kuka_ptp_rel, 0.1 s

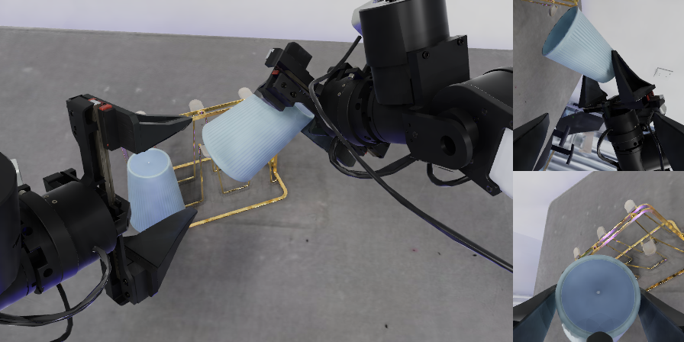R joints 34 83 76 -25 -13 51, 354 -35 268, 56 62 -55, 5 -69 -72, 62. L joints -64 54 51 -14 -28 -109, 218 42 311, 79 -55 -27, 33 2 94, 87. Camera -39 -49 622, 65 7 -76, 11 -99 0

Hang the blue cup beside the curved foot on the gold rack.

R: PTP_REL {A1 0.35, A2 1.77, A3 2.47, A4 -1.96, A5 1.36, A6 -3.72}
R: GRIP(45.4)
L: PTP_REL {A1 -0.14, A2 -0.06, A3 -0.02, A4 -0.06, A5 -0.14, A6 -0.05}
L: GRIP(87.8)
